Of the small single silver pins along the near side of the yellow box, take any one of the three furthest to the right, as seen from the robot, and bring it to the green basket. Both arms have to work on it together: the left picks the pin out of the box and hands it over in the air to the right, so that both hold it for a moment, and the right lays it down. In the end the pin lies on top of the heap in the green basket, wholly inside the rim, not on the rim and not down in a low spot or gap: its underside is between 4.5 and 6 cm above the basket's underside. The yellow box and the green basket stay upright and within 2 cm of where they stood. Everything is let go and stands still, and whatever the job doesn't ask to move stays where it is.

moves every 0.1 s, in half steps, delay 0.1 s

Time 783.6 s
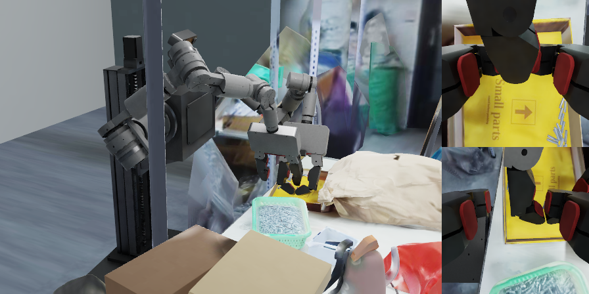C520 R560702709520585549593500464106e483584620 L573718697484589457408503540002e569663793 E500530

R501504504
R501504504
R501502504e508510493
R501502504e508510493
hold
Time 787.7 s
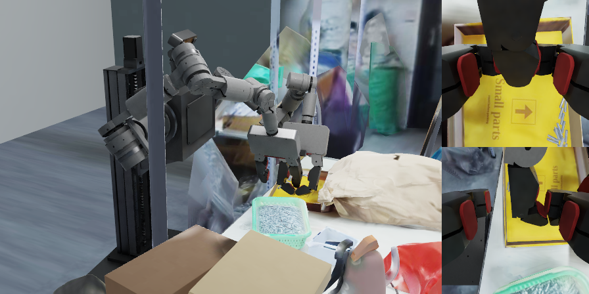C520 R560705710520585549593500463106e485586619 L573718697484589457408503540002e569663793 E500530

hold
hold
R501500502
R501502504
R501502504
R502502506
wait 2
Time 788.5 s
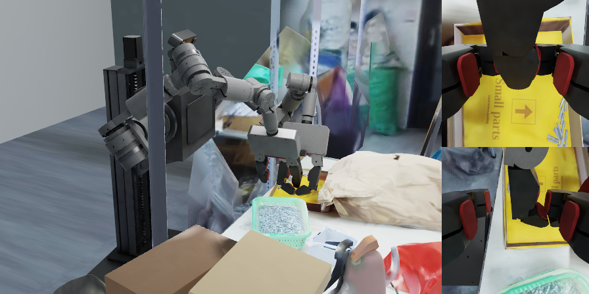C520 R560705711520585549593500464106e485586620 L573718697484589457408503540002e569663793 E500530

R501500504
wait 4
R500500500
R501502502
R501502504
R501502504
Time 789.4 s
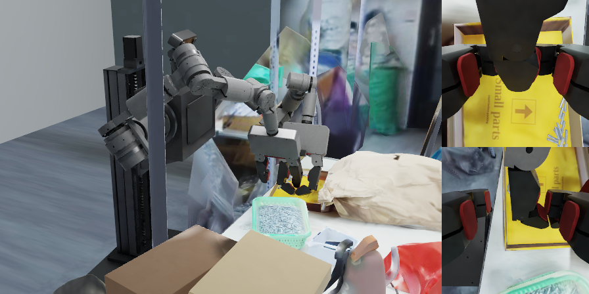C520 R560706712520585549593500464106e485587620 L573718697484589457408503540002e569663793 E500530

hold
R501500504
hold
hold
hold
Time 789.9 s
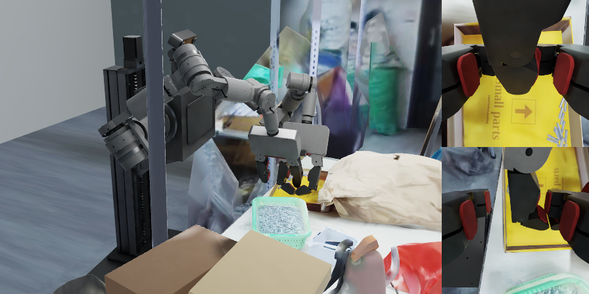C520 R560706713520585549593500463106e486587620 L573718697484589457408503540002e569663793 E500530

hold
R500500500
R500502500
R501502502
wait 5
R498496494
R495492487
R497490486
R497492486
R496492489
R496492489
R496492489
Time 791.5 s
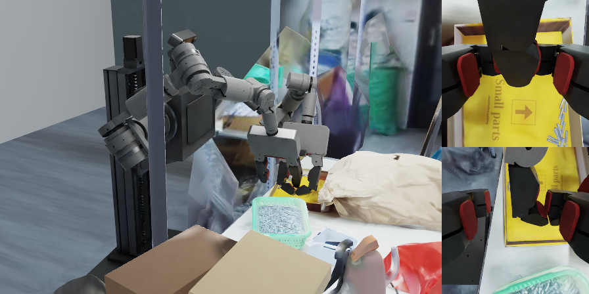C520 R559704710519585549593500464106e485586618 L573718697484589457408503540002e569663793 E500530

R496494491
R499494492
R499494492
R498496494
R498496494
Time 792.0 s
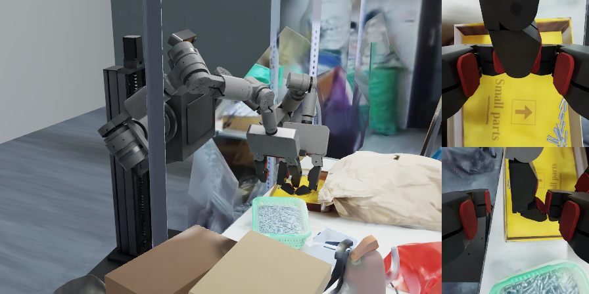C520 R558703708519585549593500464106e483585616 L573718697484589457408503540002e569663793 E500530

R498496494
R500496494
R500496496
R499496496
R499496496
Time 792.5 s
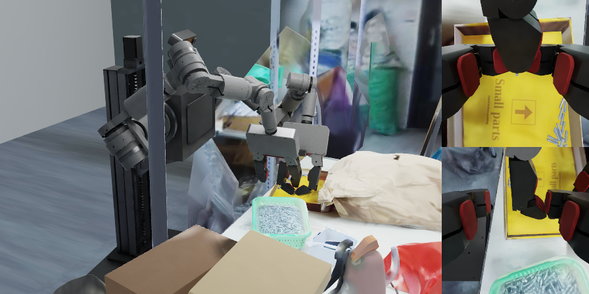C520 R558702706519585549593500463106e483584616 L573718697484589457408503540002e569663793 E500530

R499498496
R499498496
R499496496
R500496496
R500496496
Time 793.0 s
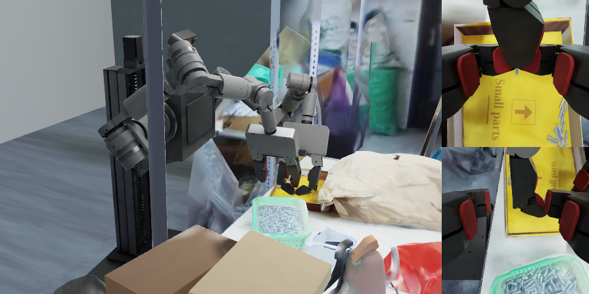C520 R558702705519585549593500463106e482584615 L573718697484589457408503540002e569663793 E500530

R499496496
R499496496
R500498496
hold
hold
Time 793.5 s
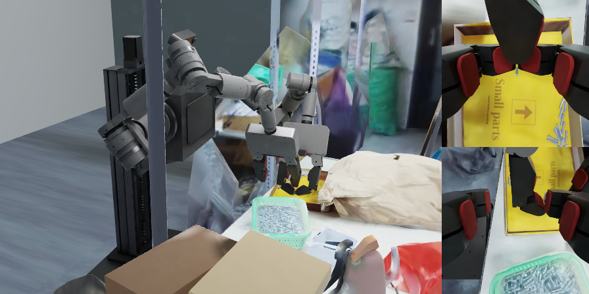C520 R557701705519585549593500463106e482583614 L573718697484589457408503540002e569663793 E500530

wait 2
R502502506
R504504511
R504506511
R504504509
R504504509
R504504509
R503504507
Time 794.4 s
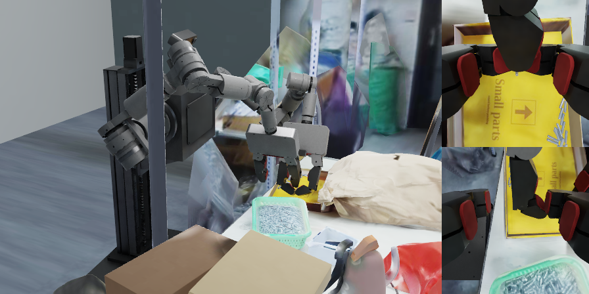C520 R558703707519585549593500464106e483584616 L573718697484589457408503540002e569663793 E500530

R503504507
R503504507
R502504506
R501502504
R501502504
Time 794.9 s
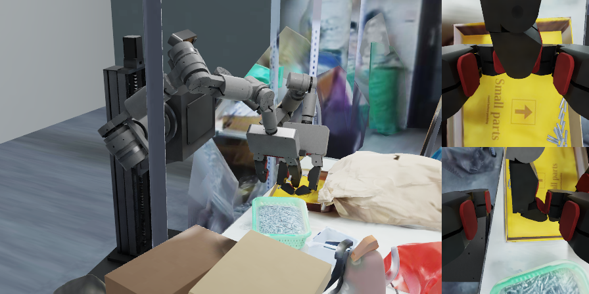C520 R559704708519585549593500464106e484585618 L573718697484589457408503540002e569663793 E500530

R502502506
R502502506
R501502504
R501502504
R501502504
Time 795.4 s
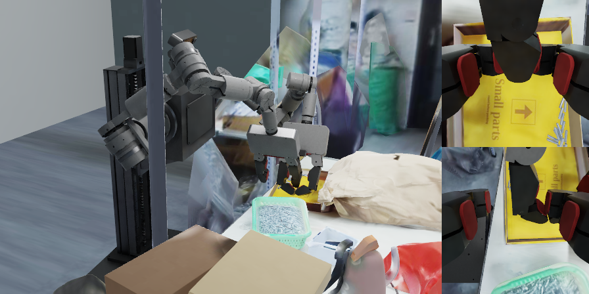C520 R559704709519585549593500464106e484586618 L573718697484589457408503540002e569663793 E500530

R503502503
R503502503e507510497
R501502504
R500502506
R501500504
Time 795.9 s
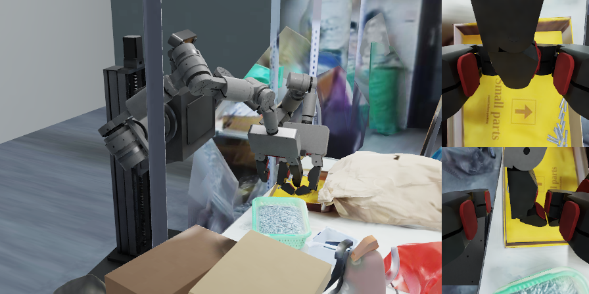C520 R560704711520585549593499463106e485587619 L573718697484589457408503540002e569663793 E500530

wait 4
R501502502
R501502504
R501502504
R501502504
R501502504
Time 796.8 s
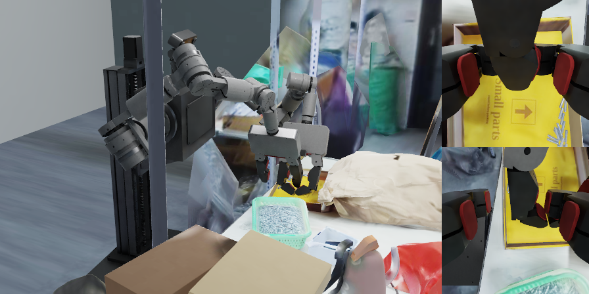C520 R560705711520585549593500463106e486587619 L573718697484589457408503540002e569663793 E500530

R501502504
R501504504
R499502503
R499502503
R501502504
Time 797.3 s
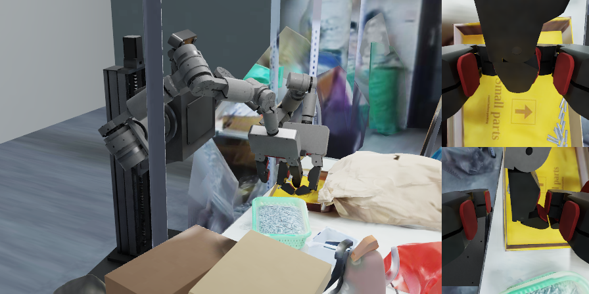C520 R560706712519585549593500464106e486588620 L573718697484589457408503540002e569663793 E500530

R501502504
R501502504
hold
hold
hold
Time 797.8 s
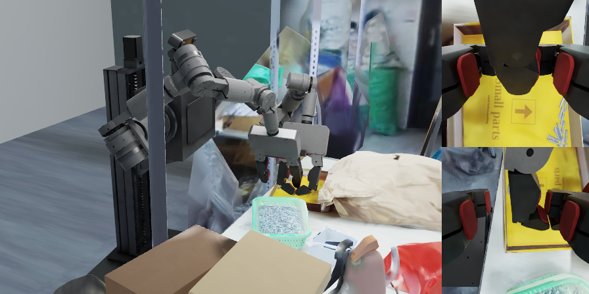C520 R560706713519585549593500463106e486588621 L573719697484589457408503540002e569663793 E500530

hold
hold
R501502502
hold
R501502502
hold
hold
hold
hold
R501500502
R501500504
hold
R501502502
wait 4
R496494495
R493490488
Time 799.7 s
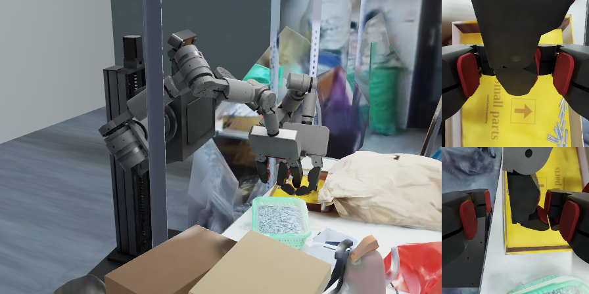C520 R561707713519585549593500463106e486588621 L573719697484589457408502540002e569664793 E500530

R494490483
R494492485
R495492487
R496492489
R498492488
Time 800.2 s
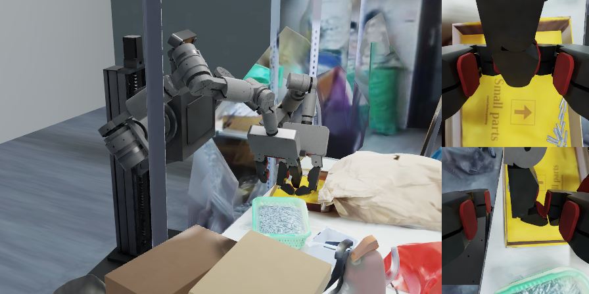C520 R559705710520585549593500463106e485586618 L573719697484589457408502540002e569664793 E500530

R496494491
R496494491
R496494491
R498494494
R498496494
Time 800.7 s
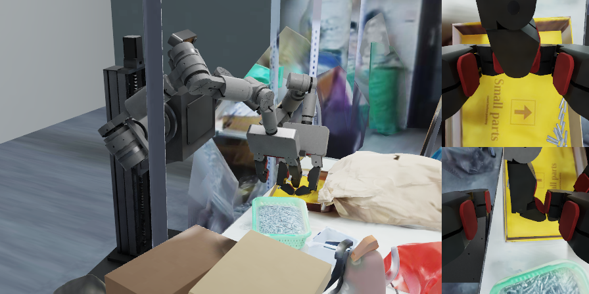C520 R559703708520585549593500463106e484585616 L573719697484589457408502540002e569664793 E500530

R498496494
R498496494
R498498494
R498498494
R499496496
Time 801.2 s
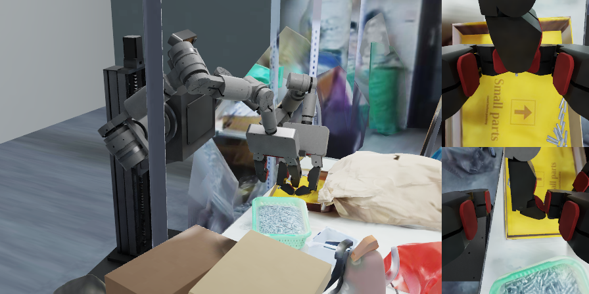C520 R558703707520585549593500463106e483585615 L573719697484589457408502540002e569664793 E500530

R499496496
R499498496
R499498496
R498498494
R498496494
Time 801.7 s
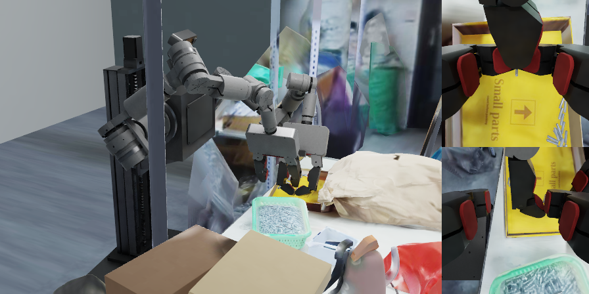C520 R558702706520585549593500463106e483584614 L573719697484589457408502540002e569664793 E500530

R499496496
R499496496
R499498496
hold
hold
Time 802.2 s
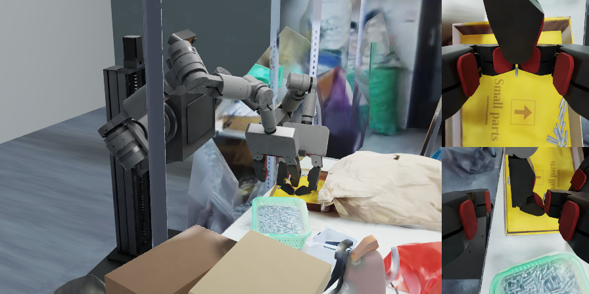C520 R557701705520585549593500463106e482584614 L573719697484589457408502540002e569664793 E500530

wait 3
R499496496496500501500 L500498500498500501500
R497492493494500502500 L500498500494500502500
R497490493494500502500 L500498500495500504500
R497490493494500502500 L500500500495500504500
R497490493494500502500 L500500500494502502500
R497490493494500502500 L500500500494500502500
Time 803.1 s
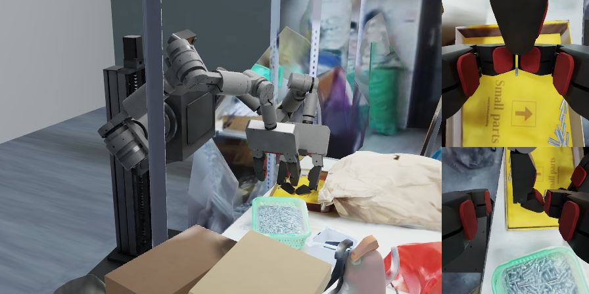C520 R556699702518588545593500464106e481583616 L573718696482586453409503540002e569665795 E500530

R498494494
R499494496496500501500 L498498501496500501500
R497492497
R497492497496500501500 L500500500496500501500
R499496498495502504500 L500498500494500502500
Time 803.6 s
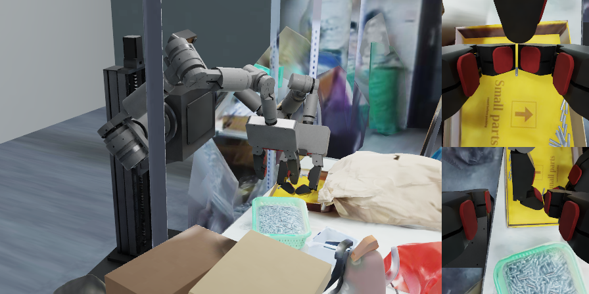C520 R556697701516589542593500464106e481582619 L573718696481585450408503540002e568667798 E500530

R501498502494500502500 L500498500494500502500
R502500506494500502500 L500498500493500503500
R501500504 L500498500493500503500
R502498506494500502500 L500498500493500503500
R501498504493500503500 L500498500493500503500
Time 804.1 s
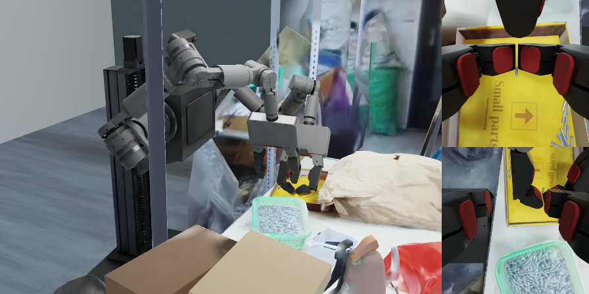C520 R557696702515591537593499463106e482583624 L573717696479582446408503540002e568670800 E500530

R500500504494500502500 L500498500493500503500
R500502504494500502500 L500498500493500503500
R501500504494500502500 L500498500494500502500
R500500504494500502500e515518516 L500498500494500502500
R501500504494500502500e515520516 L500498500493500503500
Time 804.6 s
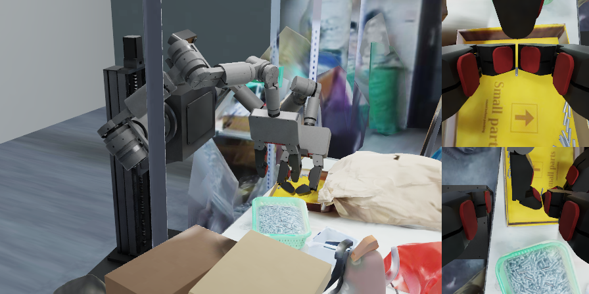C520 R557696703514594533593499463106e484586630 L573717696477579443408503540002e567673803 E500530

R501500504494500502500 L501498502493500503500
R502500506494500502500 L503498501493500503500
R501500504495500504500 L502498499493500503500
R501500504495500504500 L500498500493500503500
R501502502493500503500 L501498502493500503500
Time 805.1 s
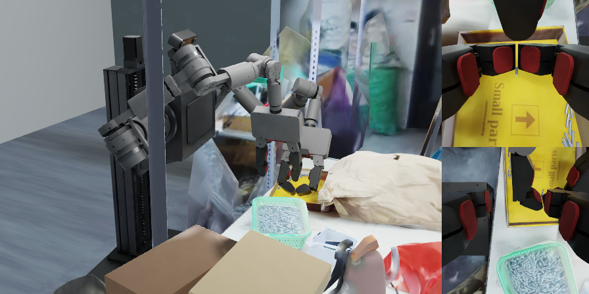C520 R557696704511595528593500463106e488592633 L573717696475575439408503540002e565676805 E500530

hold
hold
hold
hold
hold
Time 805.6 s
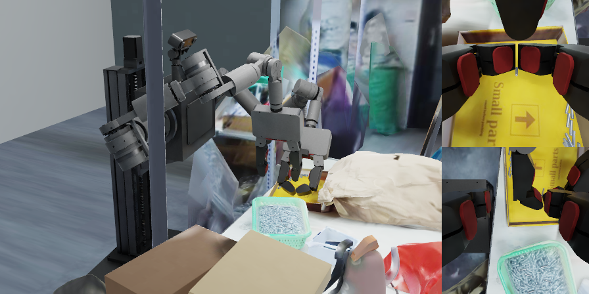C520 R557696705511596526593500464106e492598634 L573717696475574437408503540002e565677807 E500530

hold
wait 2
R502504506
R504508509
R504510509
R505508507
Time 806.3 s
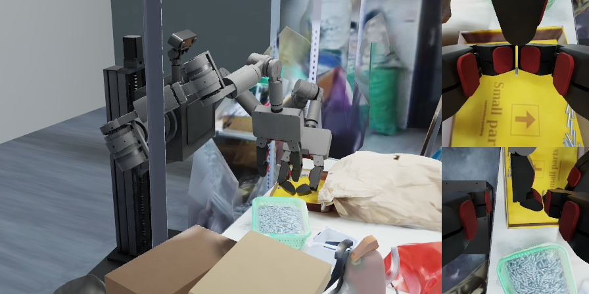C520 R558697706511596526593500463106e494601634 L573717696475573437408503540002e564677807 E500530

R504508505
R502506506e504508500
R502506506e504508500
R502506506
R502506506
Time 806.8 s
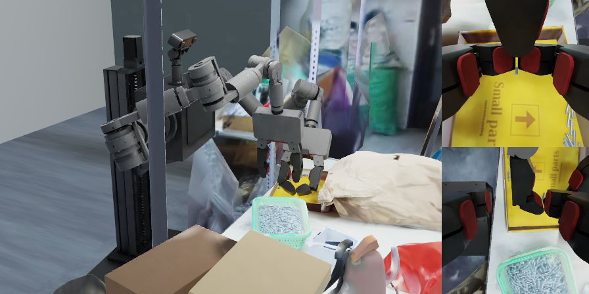C520 R559699708511596527593500463106e496606635 L573717696475573437408503540002e564677807 E500530

R504504505
R501504504
R501504502e502504499
R501504502e502502499
R501502504
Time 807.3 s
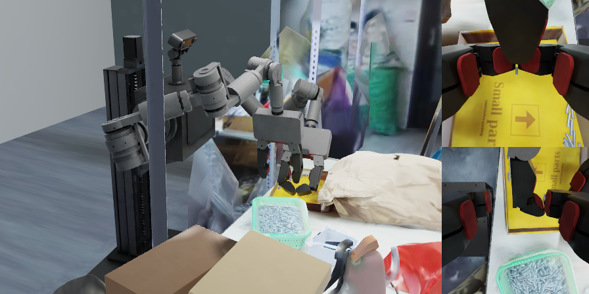C520 R559700709511596526593500463106e497610635 L573717696475573437408503540002e564677807 E500530

R503502503
R503504503
R501504504
R501504504
R501504504
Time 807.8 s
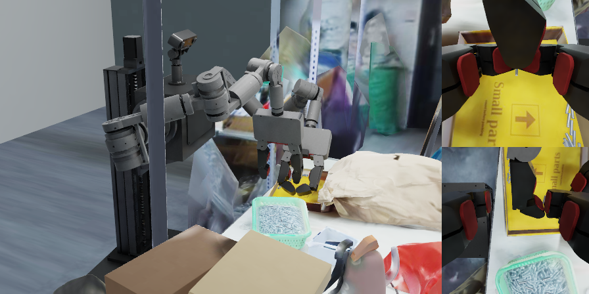C520 R559701710511596527593499463106e498612635 L573717696475573437408503540002e564676807 E500530

R501502504
R501500504 Le503504497
R501502504 Le498502501
Re498502501 Le503504503
Re495510504 L500506500e510514503
